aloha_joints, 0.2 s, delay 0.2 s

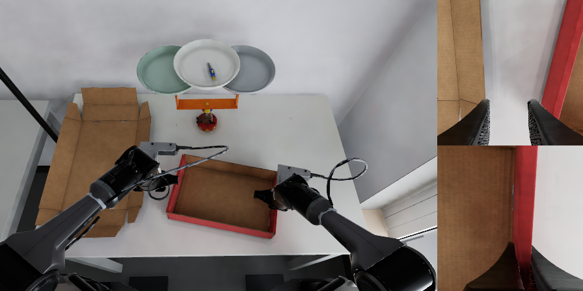R joints 26 89 -45 -8 44 43, 247 -194 46, 14 -2 -99, -18 -98 -1, 9. L joints -34 85 -64 9 62 -37, 270 160 124, 17 8 -98, 2 -100 -8, 34. Camera -3 1 850, 48 -3 -87, 1 -100 3
[-0.593, 1.476, -1.114, 0.162, 1.079, -0.651, 0.36, 0.451, 1.561, -0.782, -0.137, 0.774, 0.743, 0.09]

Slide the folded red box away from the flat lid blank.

[-0.615, 1.598, -1.257, 0.482, 1.200, -0.736, 0.38, 0.287, 1.451, -0.688, -0.165, 0.823, 0.935, 0.00]
